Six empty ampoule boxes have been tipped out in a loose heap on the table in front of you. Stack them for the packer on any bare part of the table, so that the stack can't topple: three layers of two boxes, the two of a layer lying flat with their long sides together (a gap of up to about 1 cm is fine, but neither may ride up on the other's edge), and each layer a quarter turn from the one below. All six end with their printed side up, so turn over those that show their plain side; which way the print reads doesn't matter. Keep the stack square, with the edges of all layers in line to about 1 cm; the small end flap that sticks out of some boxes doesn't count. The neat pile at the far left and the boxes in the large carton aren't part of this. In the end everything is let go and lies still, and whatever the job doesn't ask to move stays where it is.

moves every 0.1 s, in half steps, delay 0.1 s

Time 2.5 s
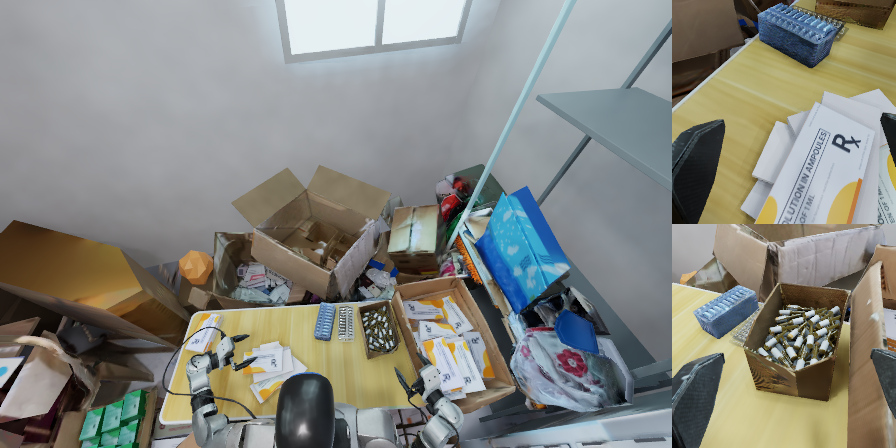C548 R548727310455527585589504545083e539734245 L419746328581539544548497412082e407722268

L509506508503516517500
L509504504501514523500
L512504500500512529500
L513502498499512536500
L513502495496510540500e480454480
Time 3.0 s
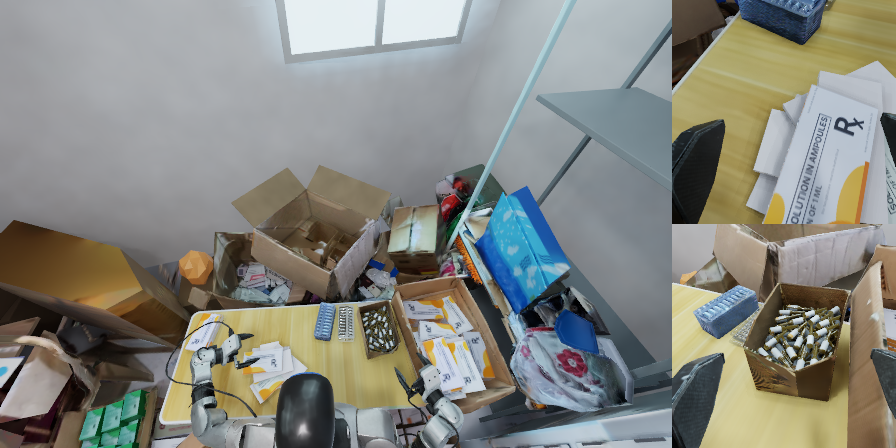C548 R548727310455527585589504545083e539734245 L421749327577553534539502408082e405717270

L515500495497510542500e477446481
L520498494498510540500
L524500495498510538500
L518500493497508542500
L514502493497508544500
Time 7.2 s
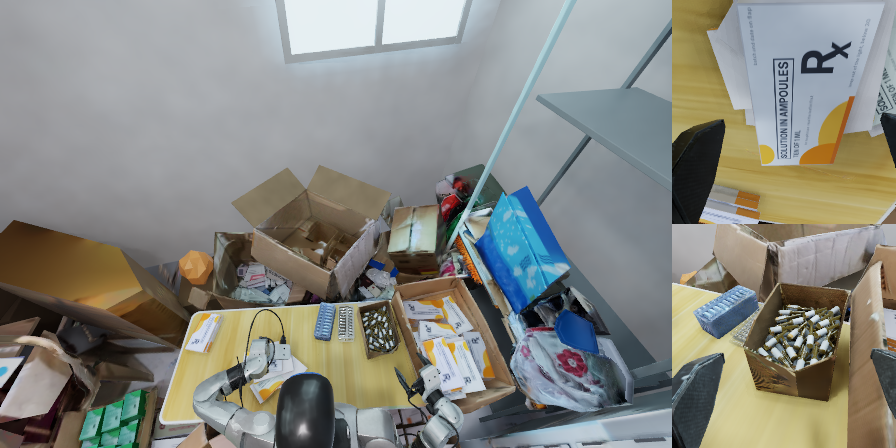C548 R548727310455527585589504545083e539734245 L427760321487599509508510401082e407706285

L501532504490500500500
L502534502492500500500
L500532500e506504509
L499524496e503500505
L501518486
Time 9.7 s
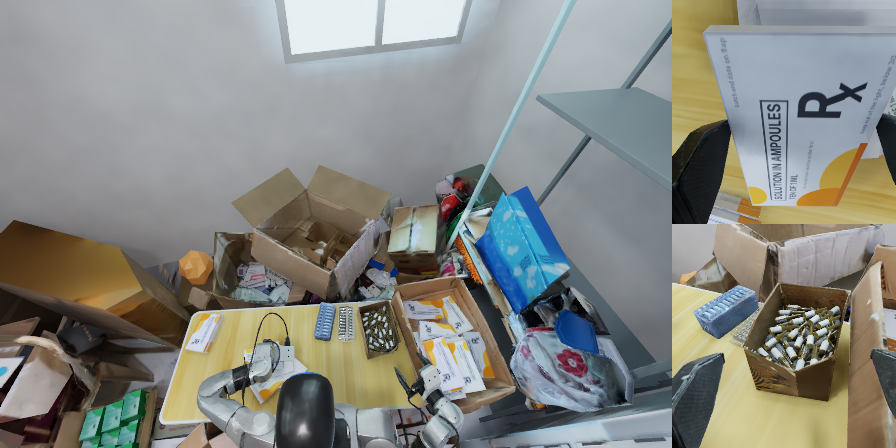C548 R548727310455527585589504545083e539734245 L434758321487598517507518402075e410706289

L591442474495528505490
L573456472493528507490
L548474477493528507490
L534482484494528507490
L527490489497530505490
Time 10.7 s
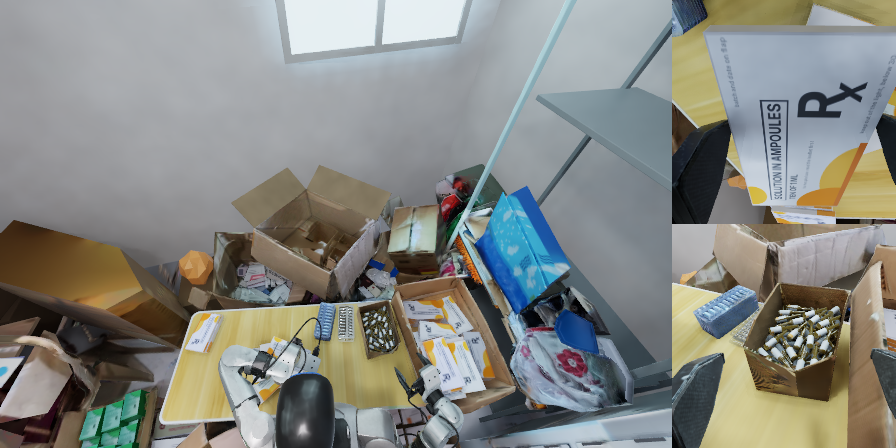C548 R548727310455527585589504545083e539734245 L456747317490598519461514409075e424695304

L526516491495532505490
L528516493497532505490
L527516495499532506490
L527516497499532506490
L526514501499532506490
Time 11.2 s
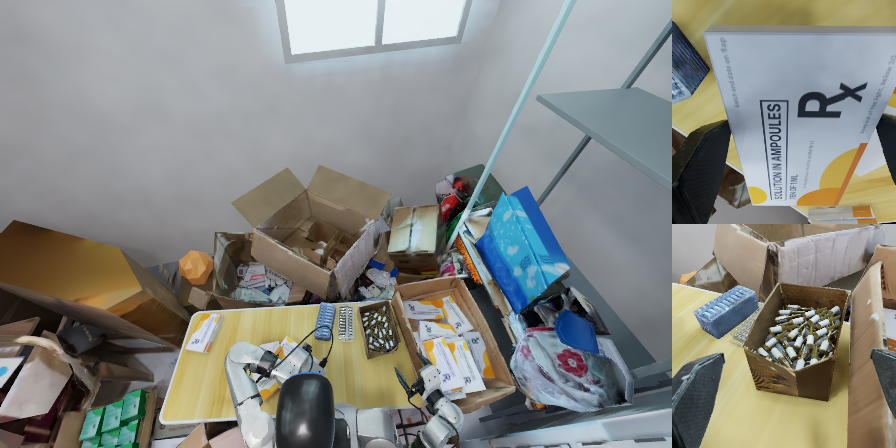C548 R548727310455527585589504545083e539734245 L463751315491598519439510421075e428695306

L527514499499532506490
L527516499501532504490
L527516499501532504490
L527516499499532504490e523490509
L529514500499532506490e525490509
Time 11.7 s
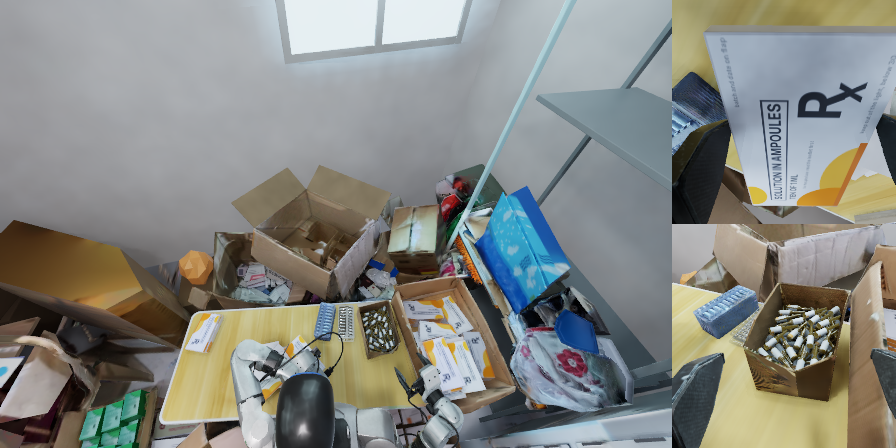C548 R548727310455527585589504545083e539734245 L469754315494598521422508438075e432695308

L526518495496532507490
L524518495497532505490
L525516499499532504490
L527514499501532504490
L529516500501532506490
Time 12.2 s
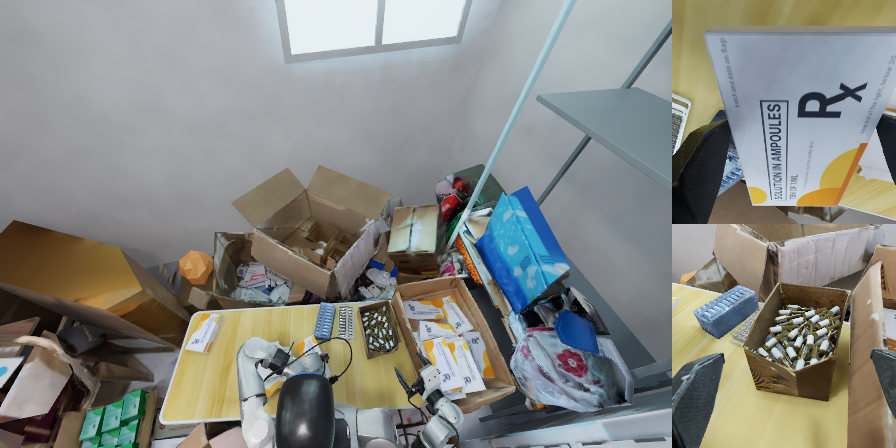C548 R548727310455527585589504545083e539734245 L475758313496598519409504458075e436695309

L527514499501532506490
L526516501499532506490
L526514501499532506490
L527516499499532506490
L527514499499532504490
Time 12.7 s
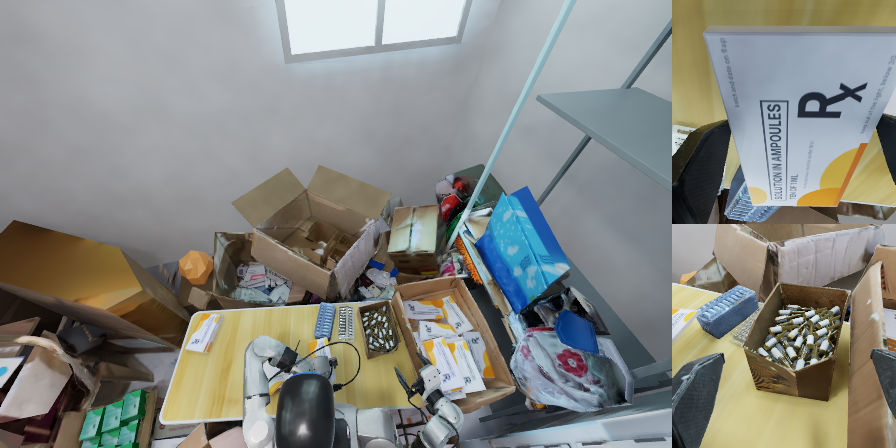C548 R548727310455527585589504545083e539734245 L481761313497598519402501481075e442696310

L525516499501526504490
L524514501501520504490
L526514501502512502490
L526514501
L527516499
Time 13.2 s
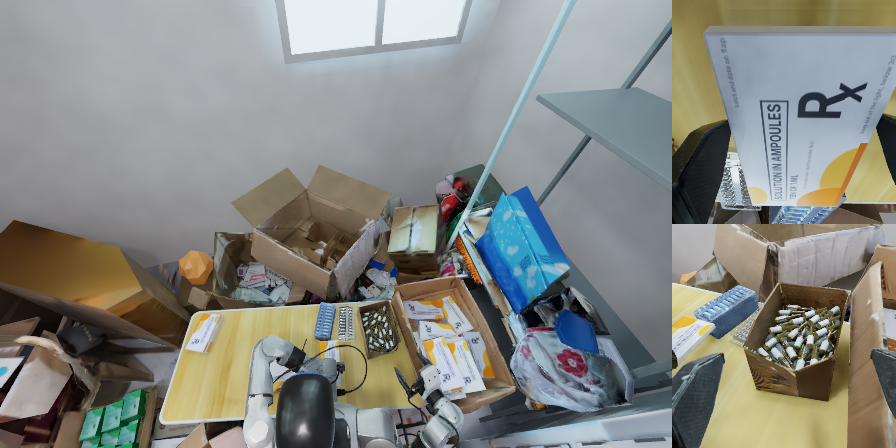C548 R548727310455527585589504545083e539734245 L487764312499598519400500495075e447697311

L527516499
L524516501
L524514501
L516510503
L514510503
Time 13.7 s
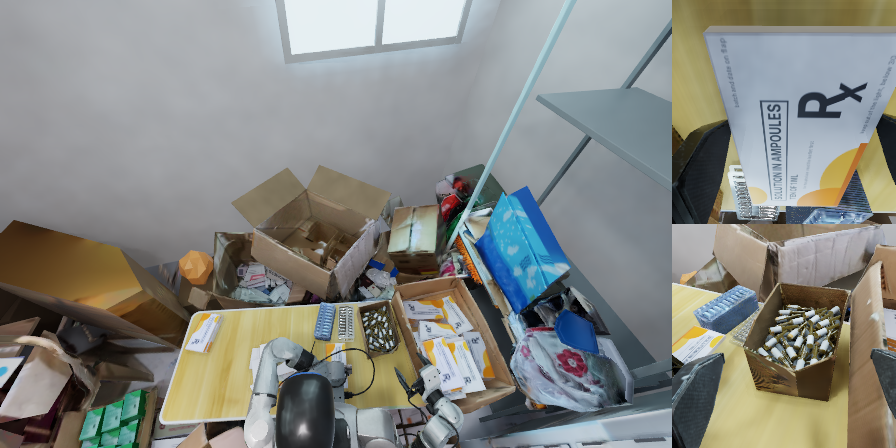C548 R548727310455527585589504545083e539734245 L493767311499598519400500495075e453700311

L514510501
L516510499
L516510501
L514510501
L512510500
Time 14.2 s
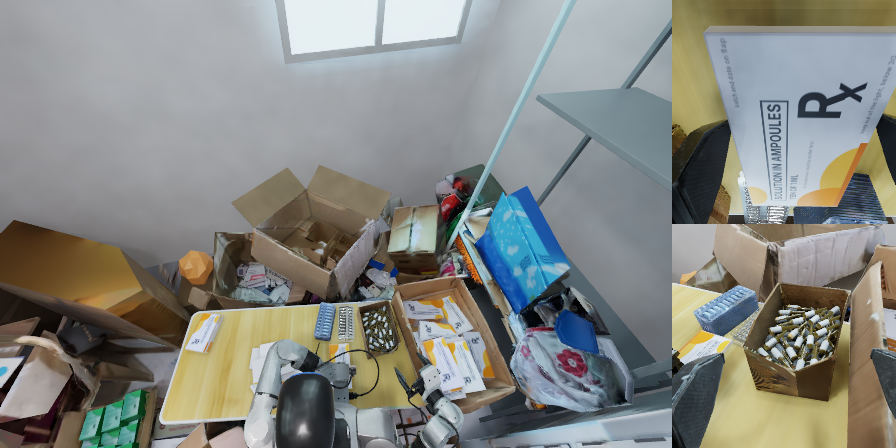C548 R548727310455527585589504545083e539734245 L496769311499598519400500495075e456702310

L510508500
L510508500
L508510500
L508510500
L506508499
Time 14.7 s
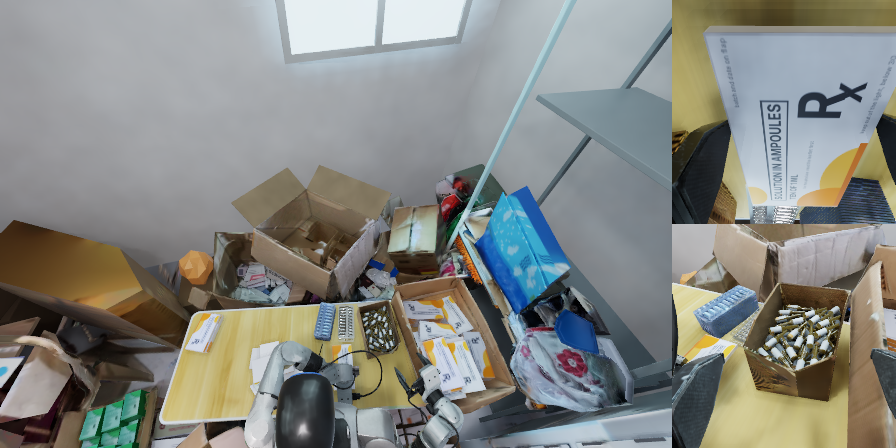C548 R548727310455527585589504545083e539734245 L498771310499598519400500495075e459704309

L506508499
L506508499
L504506501
L502506500
L502506500
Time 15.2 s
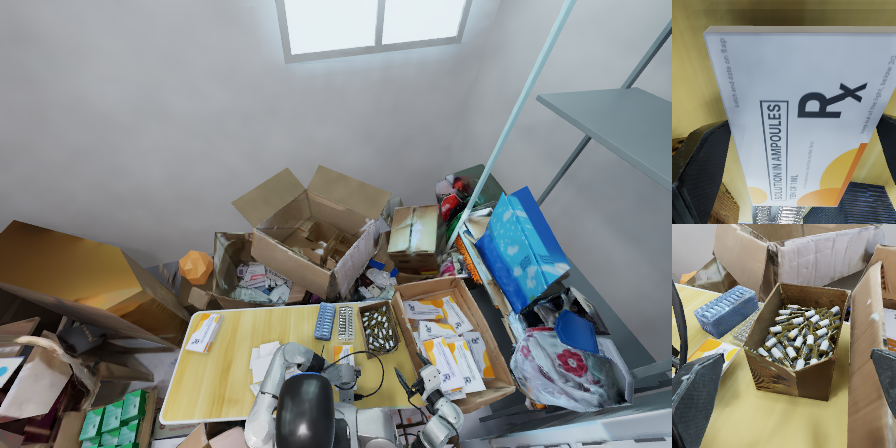C548 R548727310455527585589504545083e539734245 L500772310499598519400500495075e460705309

L504508501
L504508501
L504510501
L504510501
L504510499
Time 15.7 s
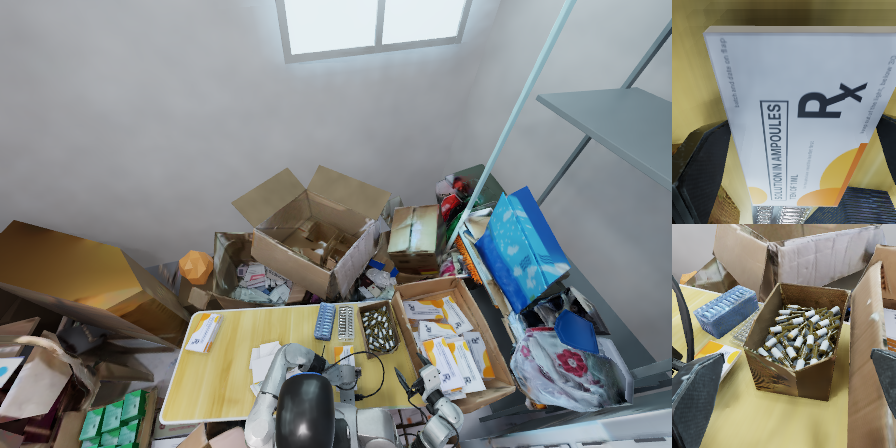C548 R548727310455527585589504545083e539734245 L500774310499598519400500494075e461706308

L502506500
hold
hold
hold
hold
L500504500
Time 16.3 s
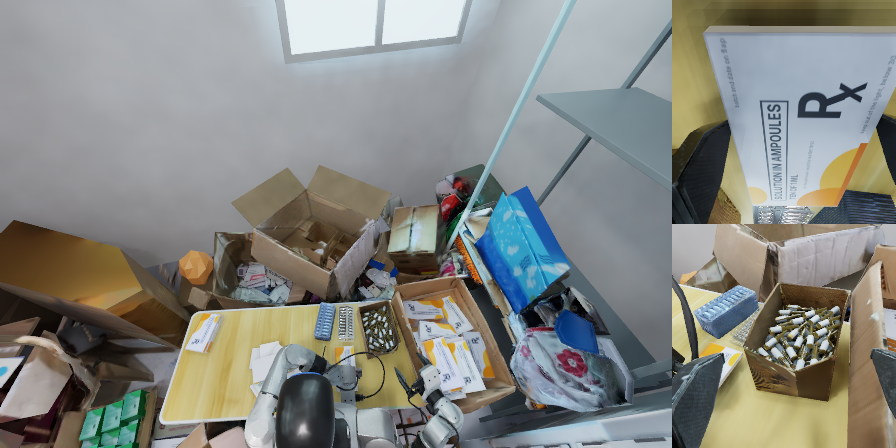C548 R548727310455527585589504545083e539734245 L501775310498598519400499495075e462707308

L500506498
L500508498
L500510498
L500510500498498500490
L500510500
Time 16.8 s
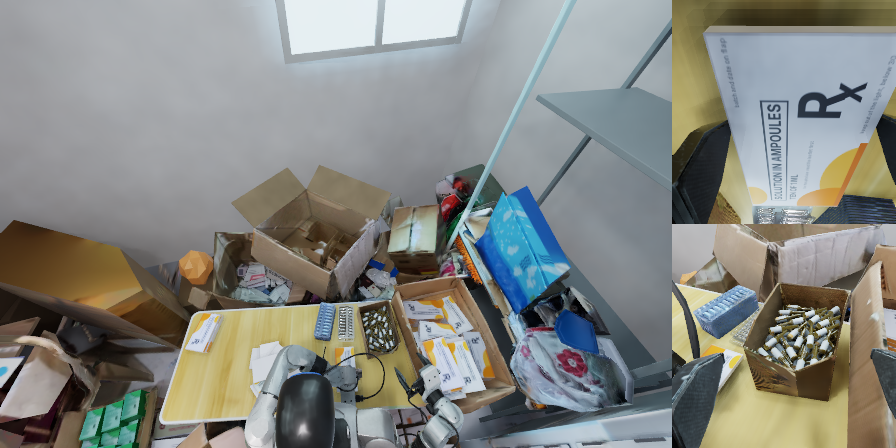C548 R548727310455527585589504545083e539734245 L501777310498598519400499494075e462708308

L500508500
L500508498
L500508498
L500508498
L500508498
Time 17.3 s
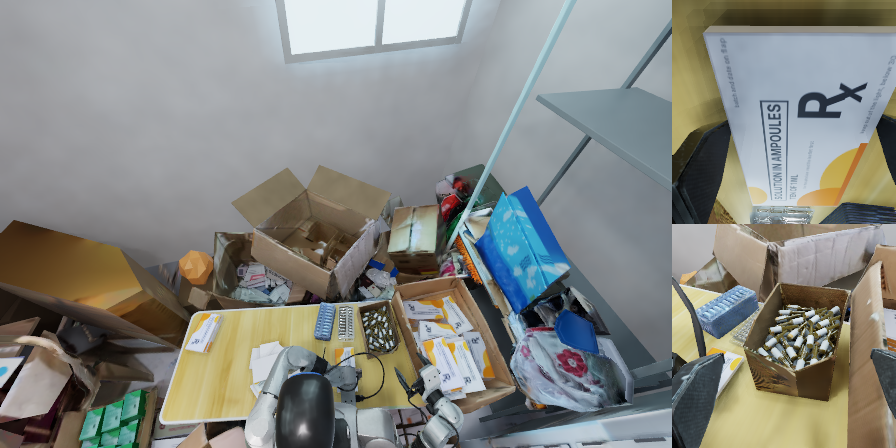C548 R548727310455527585589504545083e539734245 L501778310498598518400499494075e462709307

L500508500
L500510500
L500510500
L500510500
L500508500
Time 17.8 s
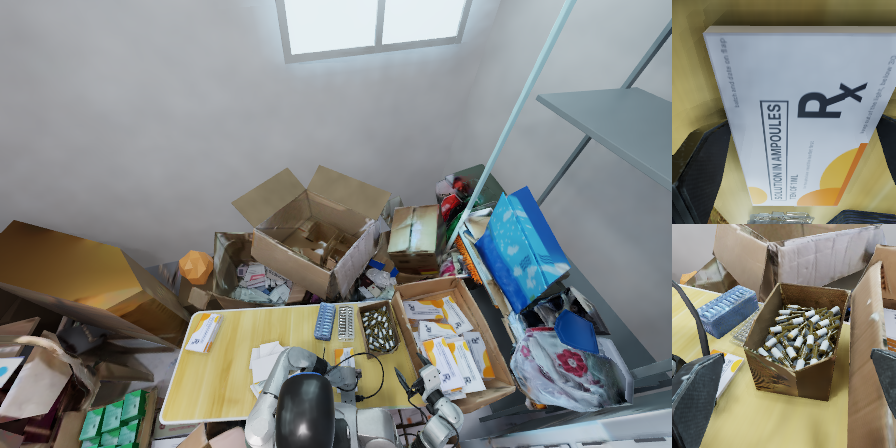C548 R548727310455527585589504545083e539734245 L500780310498598518400499493075e462710307

L500500500
hold
hold
hold
L500498500500500500514
L500498500500500500507
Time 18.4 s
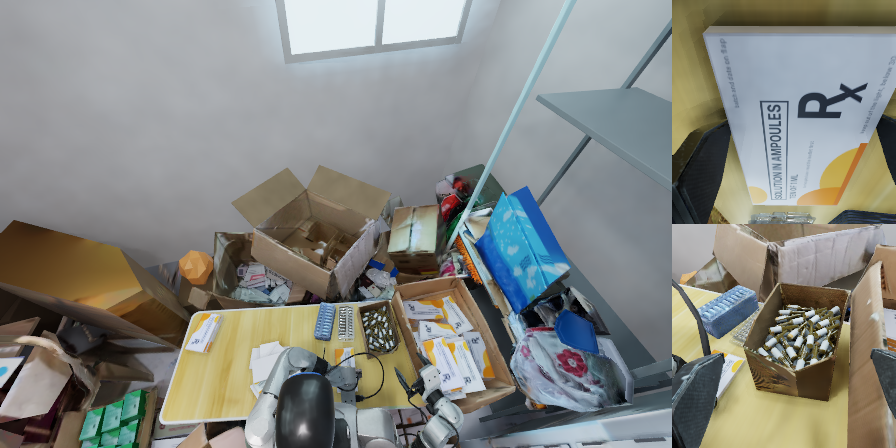C548 R548727310455527585589504545083e539734245 L501780310498598519400499493076e462710307

L500500498500500500505
hold
hold
hold
L500490498
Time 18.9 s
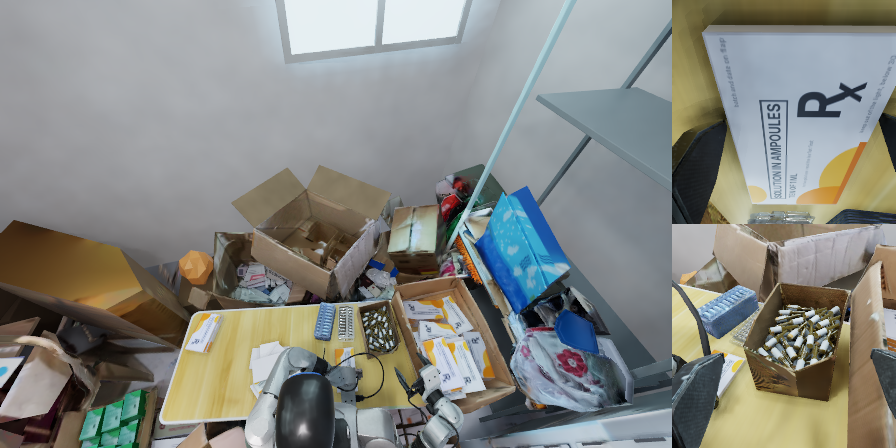C548 R548727310455527585589504545083e539734245 L501780310498598519400499493081e462709307

L500480500
L484456501498496500500
L464438505498490498500
L434428505497480495500
L416426499495474493500
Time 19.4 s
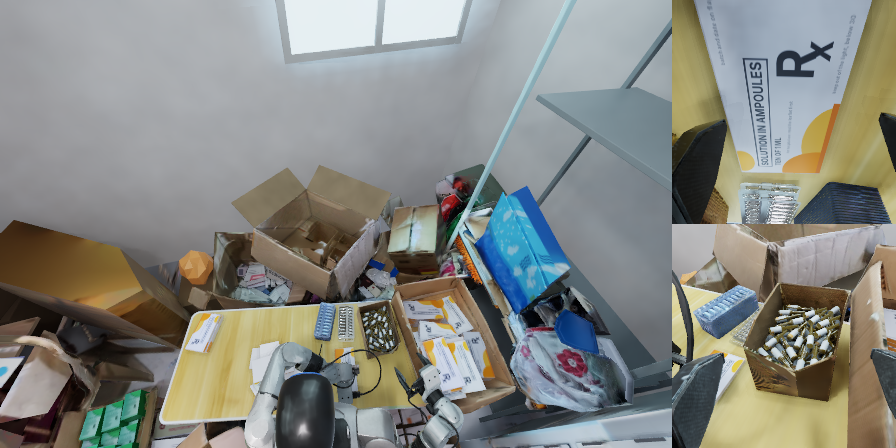C548 R548727310455527585589504545083e539734245 L495770312498598520401501488081e454703309

L404426501495468493500
L404426499497468493500
L404426501497470493500
L403426503497470493500e383458456
L408430502495470493500e389464443
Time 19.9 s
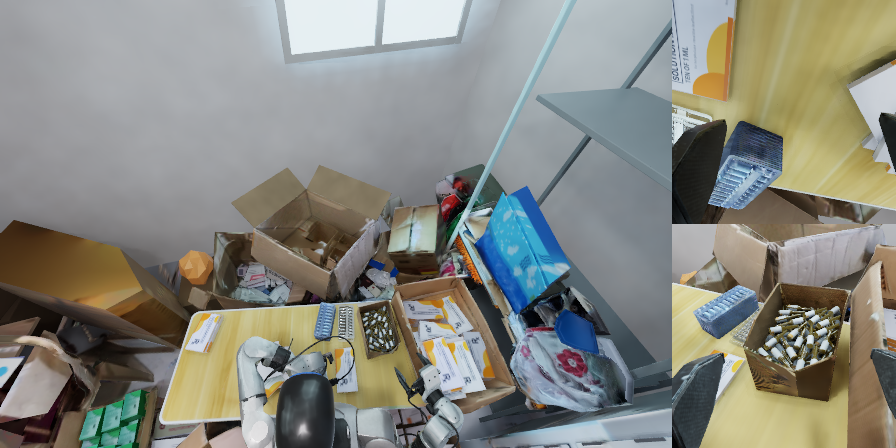C548 R548727310455527585589504545083e539734245 L471754315497598518408505462081e432692307

L418436502498472491500
L441452500497472493500
L459466500497470493500
L471480500495468493500
L471486504497464493500
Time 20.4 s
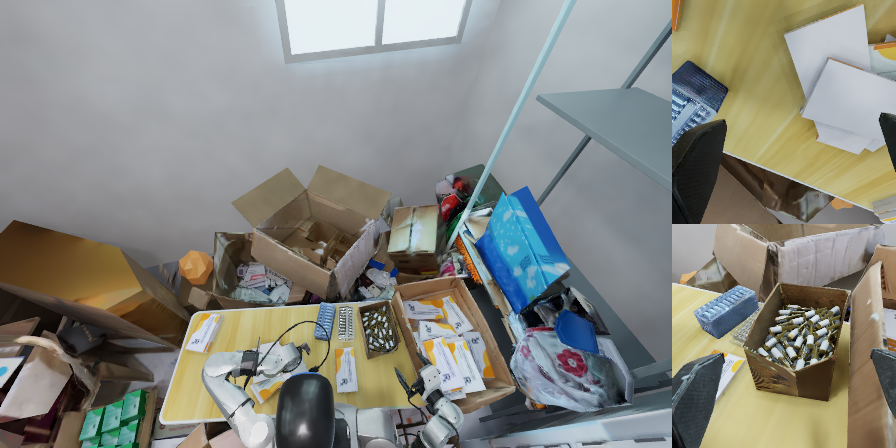C548 R548727310455527585589504545083e539734245 L457744315498599516420508441081e416687296

L473494503497466493500
L471502502497464493500
L473510503497464493500
L474514505499464494500
L474518505499464494500
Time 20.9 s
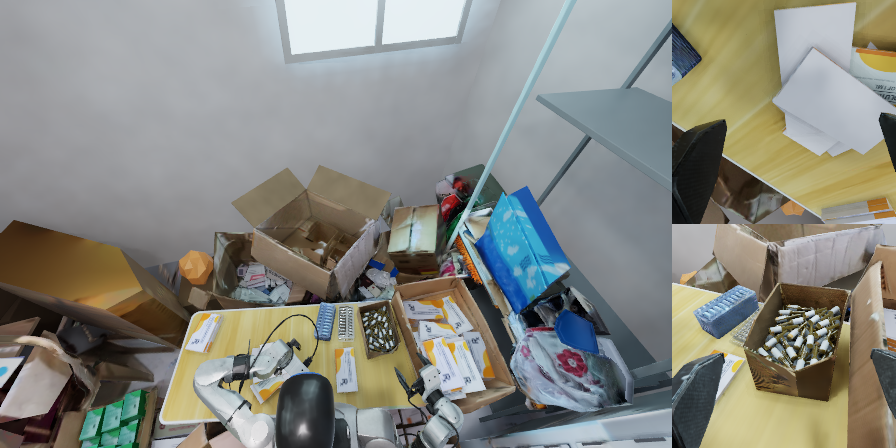C548 R548727310455527585589504545083e539734245 L451745316499599513438510422081e412688292

L474518505499462494500
L476520505499462494500
L476520505499462494500
L474518505499462494500
L474518507499462494500
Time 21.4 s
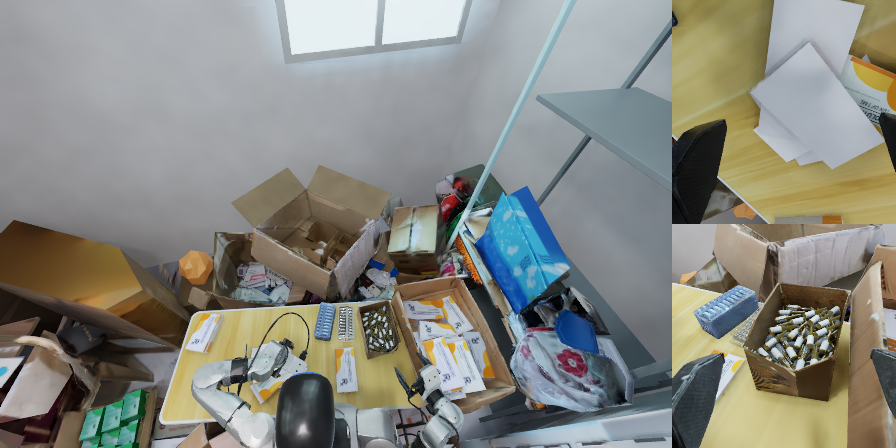C548 R548727310455527585589504545083e539734245 L447750315500599512460511409081e410691290

L474518507499462494500
L474518507501462494500
L480510506501474496500
L482510507500476498500
L482510509501476496500
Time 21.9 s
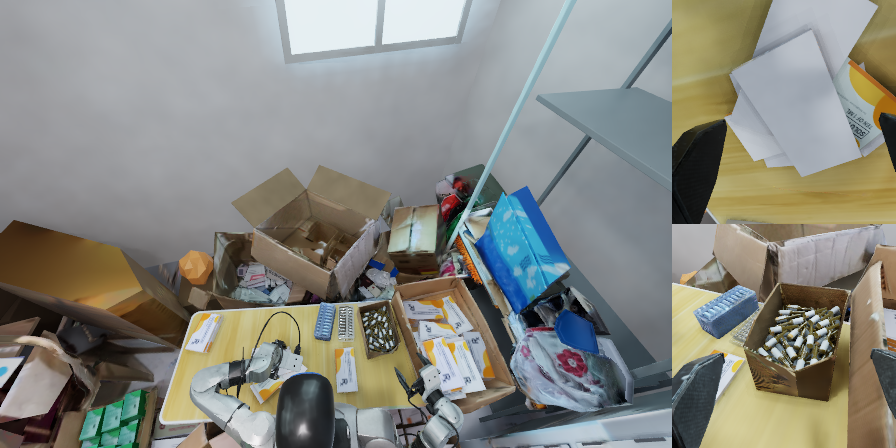C548 R548727310455527585589504545083e539734245 L443753316501599511481511402081e409693289

L482512507499474496500
L484510507501476496500
L485510505500478498500
L485510503500478498500
L487508505500482498500
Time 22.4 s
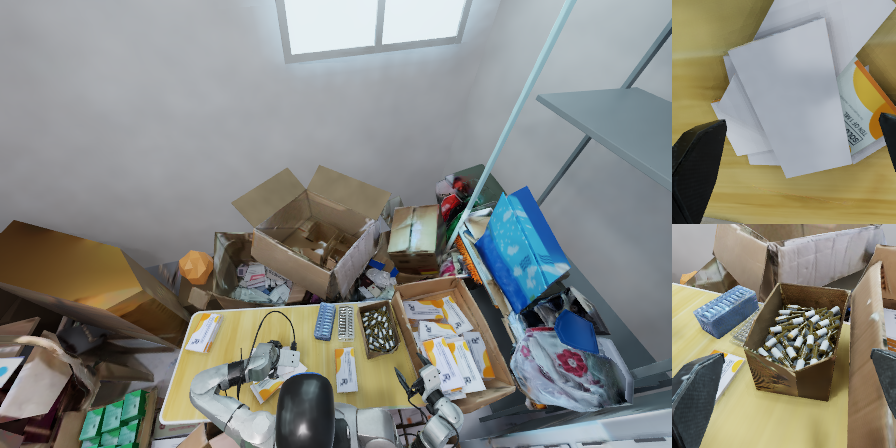C548 R548727310455527585589504545083e539734245 L440756316502599510498510401081e408695288

L489508506501482496500
L491508504501484496500
L489508504500484498500
L489506504500486498500
L491506504500486498500
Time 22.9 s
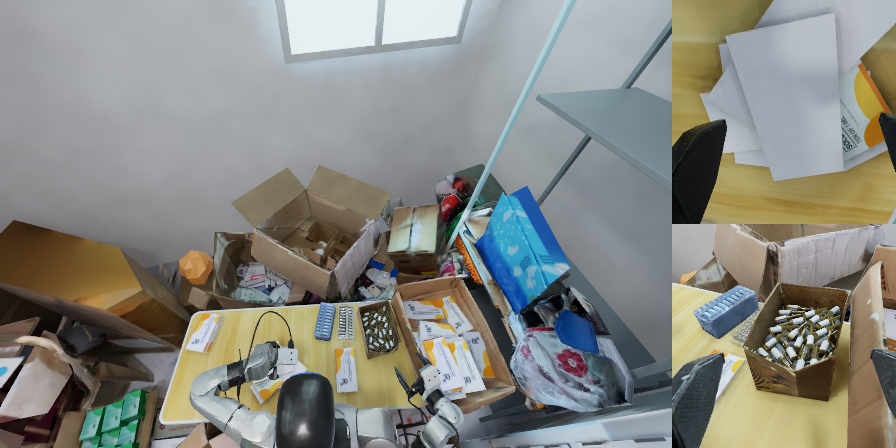C548 R548727310455527585589504545083e539734245 L438758317502599511508510401081e407697287

L491506504500486498500
L491504504500490500500
L493506503500490500500
L495508503500490498500
L496508501500488498500
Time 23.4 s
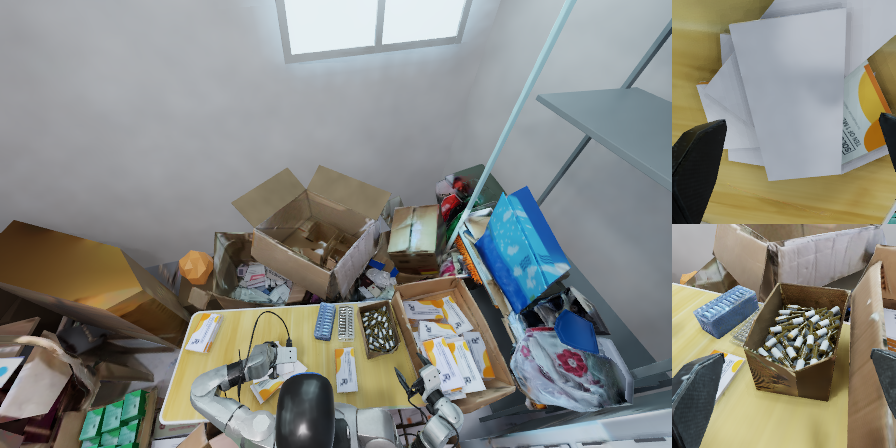C548 R548727310455527585589504545083e539734245 L438760317503599510514510402081e407699287

L493506503500488498500
L493506503500486498500
L493508503500486498500
L495508503500488498500
L495504503500492500500
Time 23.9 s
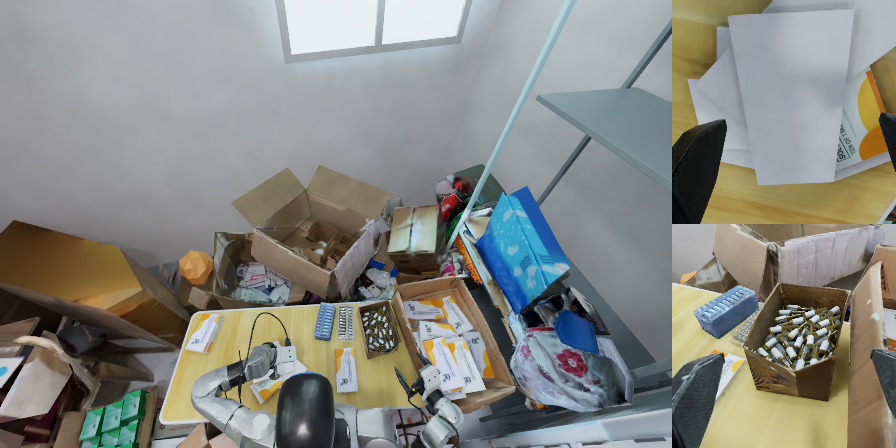C548 R548727310455527585589504545083e539734245 L437761317503599511522510403081e407700287

L495500503
L495500503
L495500503
L497498504
L498498500
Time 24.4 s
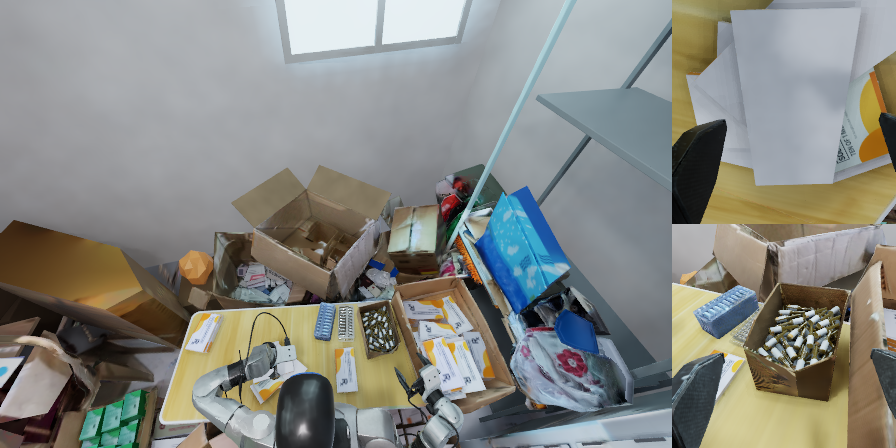C548 R548727310455527585589504545083e539734245 L437762317503599510524510403081e407701287

hold
hold
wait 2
R490502500502494500500 L499512504496498499500
R479504502502490500500 L498524510491498496500
R479504502502490500500 L498522508490500498500
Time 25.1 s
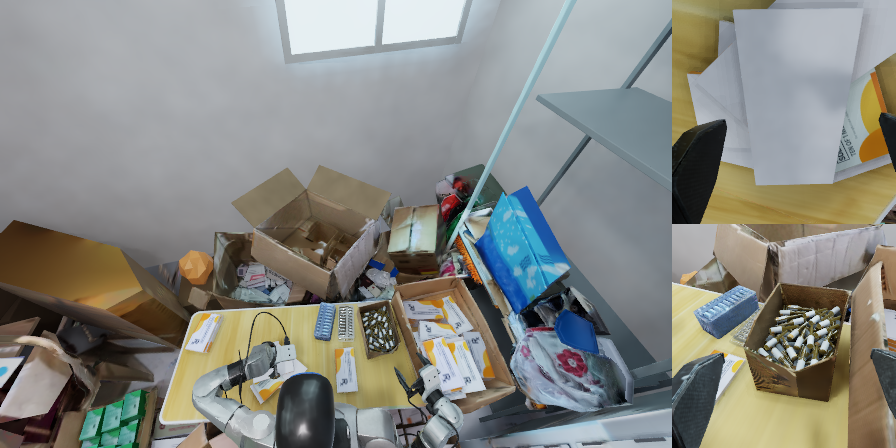C548 R547727310454527585588504547083e539734245 L437763318504600509525507404081e408701287

R477504501502488500500e504488480 L496524507492500498500
R473502503504486501500e507484477 L499528506490500498500
R477500503504488503500 L500522508494500499500
R476500505505488503500 L499522506
R473502503504486503500 L497524504
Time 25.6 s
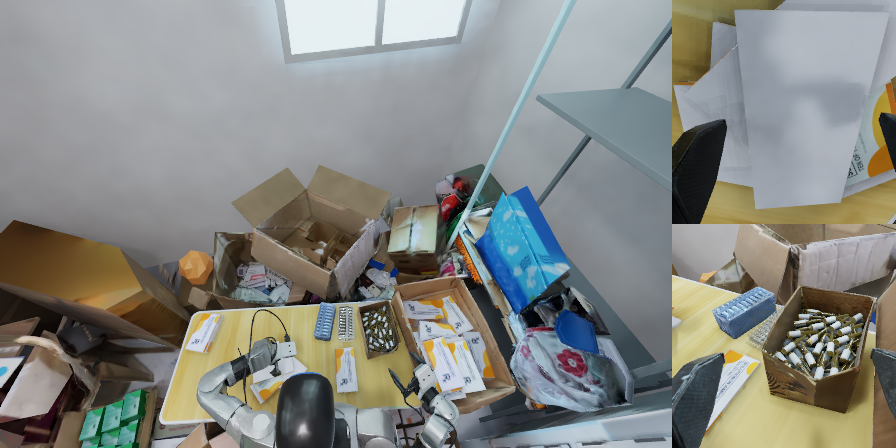C548 R542728311447525581584504554083e539732242 L436767319505600503527502404081e409703289

R469504502504484503500e507488487 L500522498
R467504501504484503500e508486483 L501514496
R465504501505482503500 L504506493
R465502503507482504500 L506502489
R467504503505482503500 L506504491504502501500
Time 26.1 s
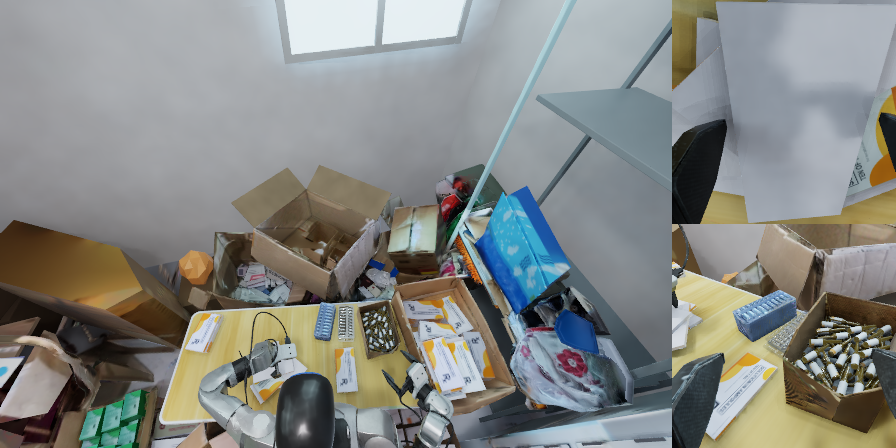C548 R536729311437522575577503564083e540731241 L436770318505600503527501404081e409705289

R469504502504484503500e509492498 L505506495510502502500
R469506502502484500500e511490494 L502508498512502502500
R467504501504482503500 L504508503514502503500
R467502503505482503500 L501506504512500502500
R467504501505484503500 L501504506510500502500
